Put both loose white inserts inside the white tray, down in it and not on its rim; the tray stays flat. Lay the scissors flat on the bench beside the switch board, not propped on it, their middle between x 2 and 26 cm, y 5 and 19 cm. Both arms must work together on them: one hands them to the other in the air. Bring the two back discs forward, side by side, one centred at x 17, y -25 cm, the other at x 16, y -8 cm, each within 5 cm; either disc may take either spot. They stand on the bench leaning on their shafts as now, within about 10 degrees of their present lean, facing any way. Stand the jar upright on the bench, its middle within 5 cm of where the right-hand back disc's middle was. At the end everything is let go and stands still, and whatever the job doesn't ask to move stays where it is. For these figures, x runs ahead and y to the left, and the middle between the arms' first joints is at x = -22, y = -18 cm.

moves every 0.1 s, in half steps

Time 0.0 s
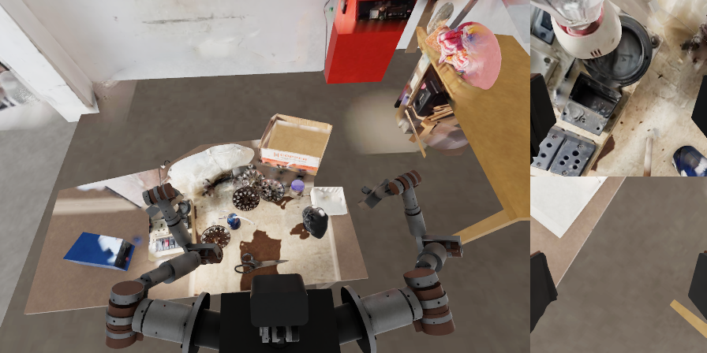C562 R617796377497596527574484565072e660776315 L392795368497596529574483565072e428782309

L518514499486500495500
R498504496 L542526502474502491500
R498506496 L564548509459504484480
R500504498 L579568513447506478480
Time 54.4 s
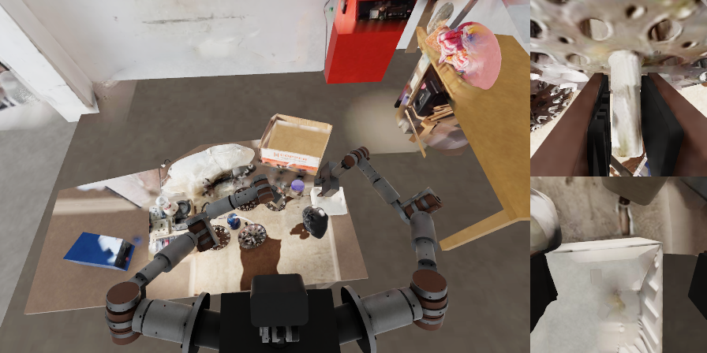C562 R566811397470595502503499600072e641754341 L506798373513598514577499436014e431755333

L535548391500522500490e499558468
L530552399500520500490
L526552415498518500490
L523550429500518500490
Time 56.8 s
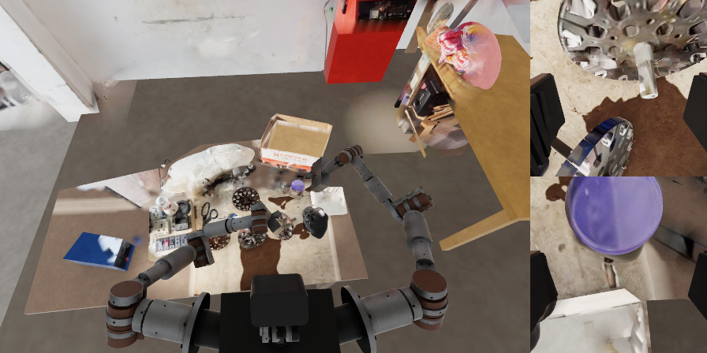C562 R552806403459591506512499599072e634755343 L507804352522596515558499418067e427772323

L452462542509514488509e446508510
L465470528504512490500
L481482515502506494500
L494496506
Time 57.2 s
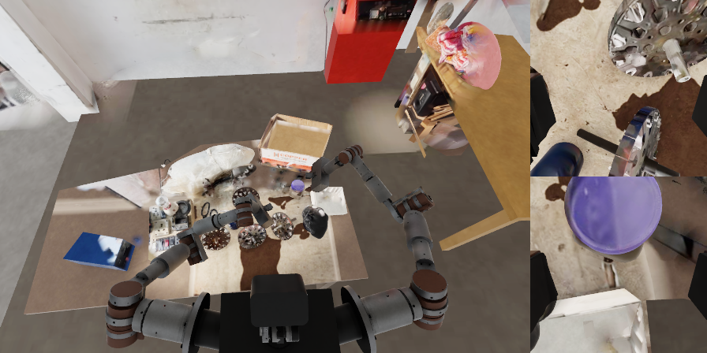C562 R552806403459591506512499599072e634755343 L501798357529594517552499415072e419772325

hold
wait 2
R496518496
R492538494
R480536495
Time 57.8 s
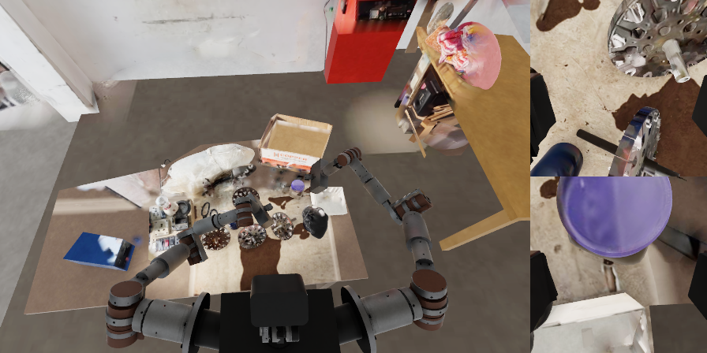C562 R550811402459591506512499599072e632757342 L501798357529594517552499415072e419772325

R470528499
R466516501
R468508501
R474502503
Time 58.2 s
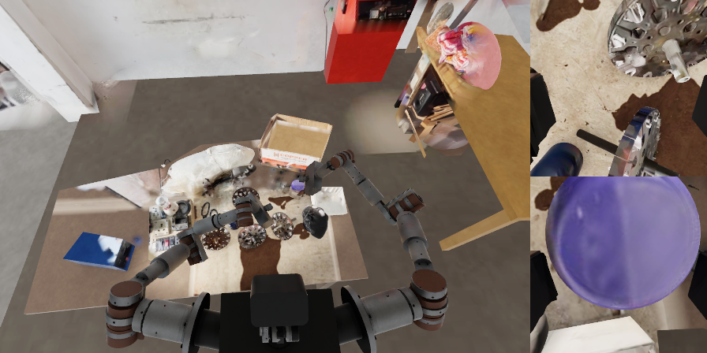C562 R545814402459591506512499599072e628758342 L501798357529594517552499415072e419772325

R474500503
R478500503
R480500503
R488500501500498498495
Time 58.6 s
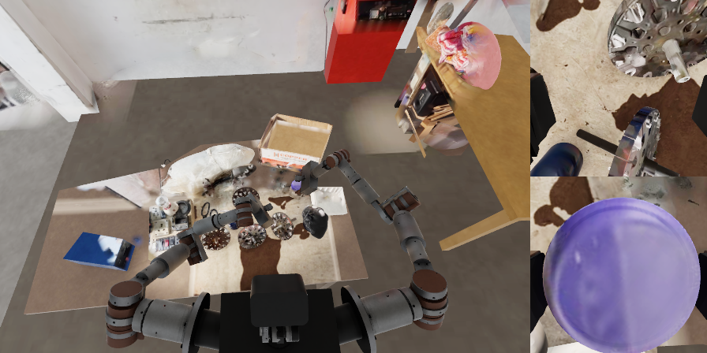C562 R540814403459591506512499599072e623758343 L501798357529594517552499415072e419772325

R496498500500498498495
R498498500500500500493
R500500500500500502493
R500500500500500500493
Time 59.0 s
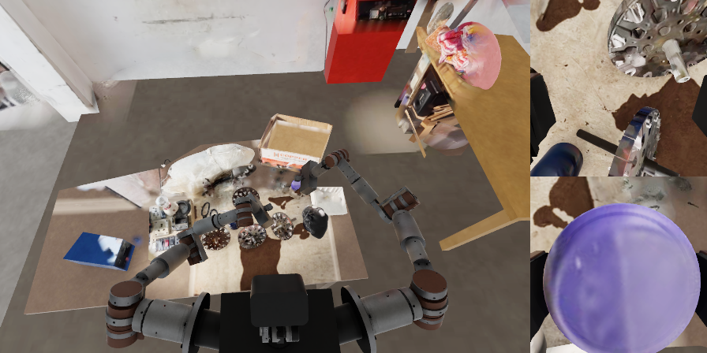C562 R539814403460591506511499599067e622757344 L501798357529594517552499415072e419772325

R500500500500500500507
hold
hold
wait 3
R496480500
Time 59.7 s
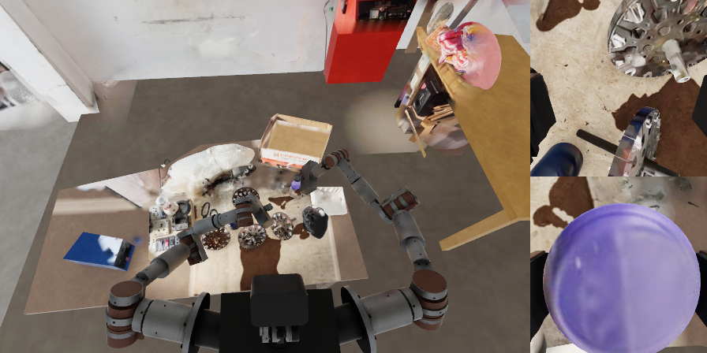C562 R539814403460591506511499599067e621757344 L501798357529594517552499415072e419772325

R490460500
R454462500
R424474499
R398484496
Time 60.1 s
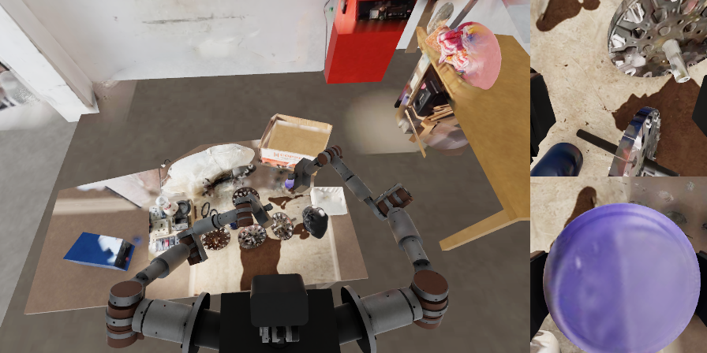C562 R531808402460591505511499599067e616754346 L501798357529594517552499415072e419772325

R382490497
R392496495
R410500494
R438516493
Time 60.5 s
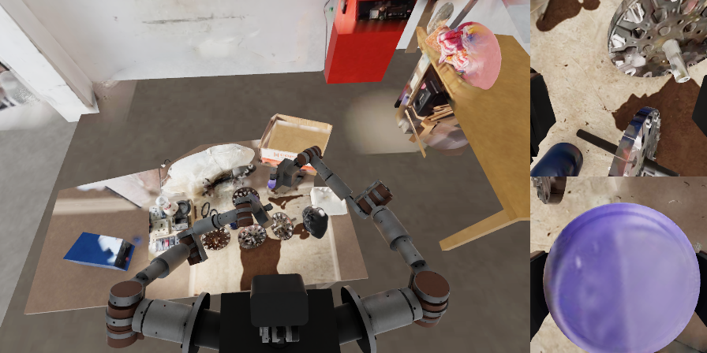C562 R508808402460591506511499599067e595749345 L501798357529594517552499415072e419772325

R466530497
R488532497
R498524498
R500512500500500500514
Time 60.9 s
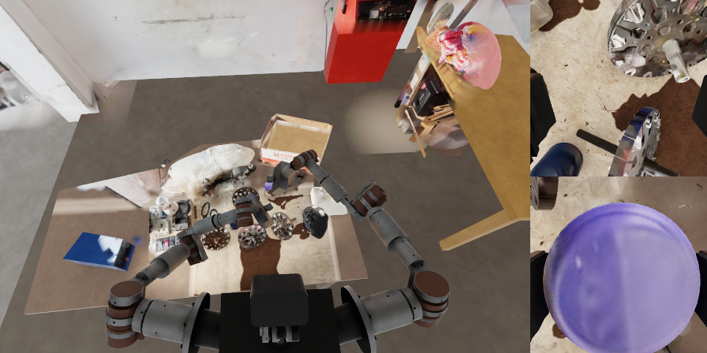C562 R505814402460591506511499599068e591749344 L501798357529594517552499415072e419772325

R500502500500500500506
hold
hold
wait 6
R506486498
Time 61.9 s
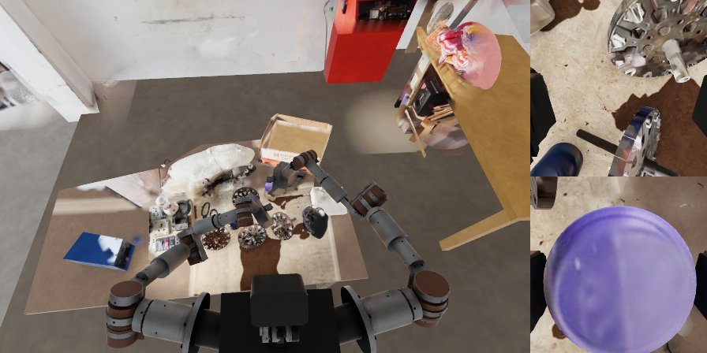C562 R505813402460591506511499599072e591749344 L501798357529594517552499415072e419772325

R510474498
R518458499
R524442499500502502500
R520448501
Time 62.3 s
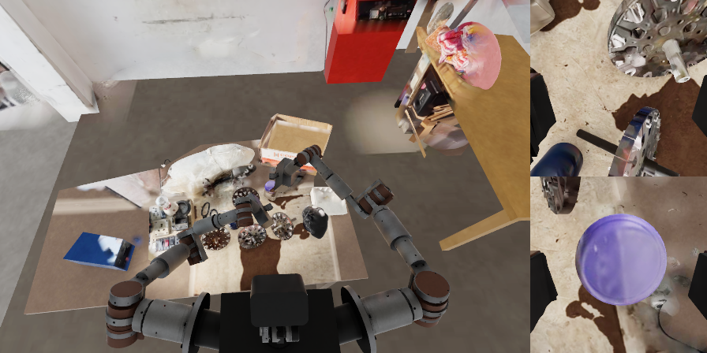C562 R508805401459591506512499599072e596748346 L501798357529594517552499415072e419772325

R514458501500502504500
R506476500
R502496502
hold
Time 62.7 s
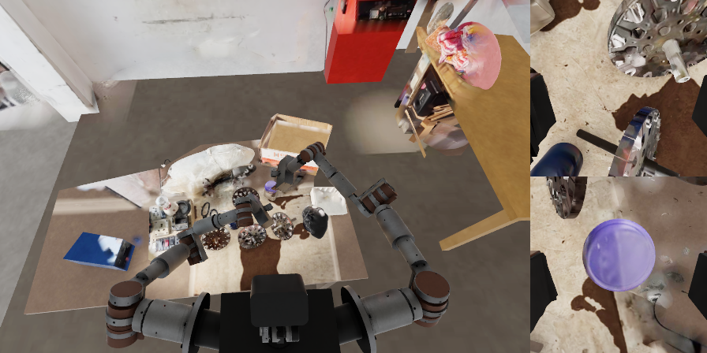C562 R510799401457590506513499599072e599747347 L501798357529594517552499415072e419772325

hold
hold
hold
hold
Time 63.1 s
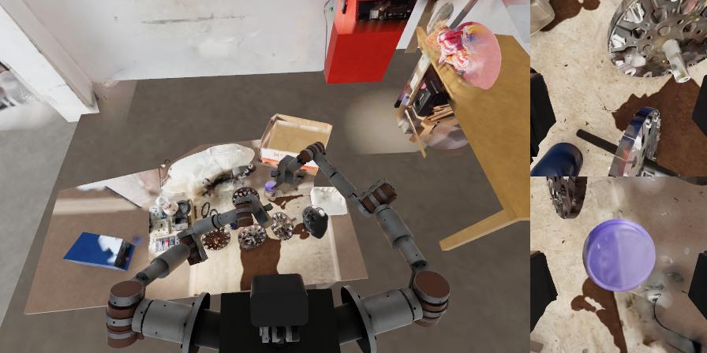C562 R510799401457590506513499599072e599747347 L501798357529594517552499415072e419772325

hold
hold
hold
hold
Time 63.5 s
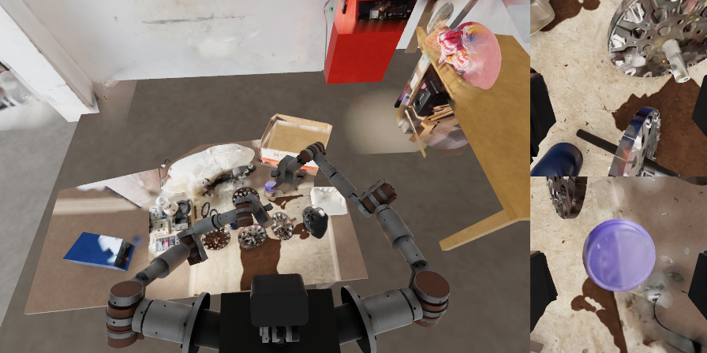C562 R510799401457590506513499599072e599747347 L501798357529594517552499415072e419772325

hold
hold
hold
hold
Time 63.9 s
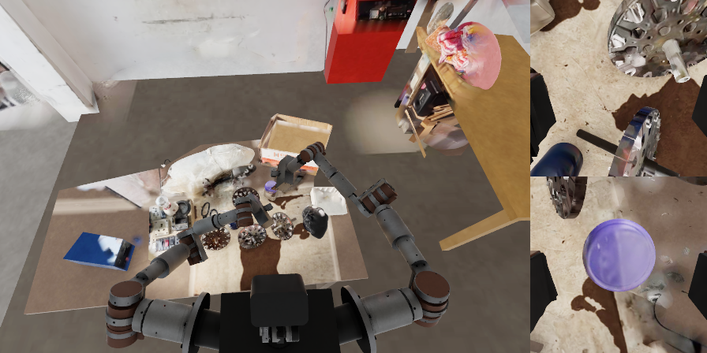C562 R510799401457590506513499599072e599747347 L501798357529594517552499415072e419772325

done
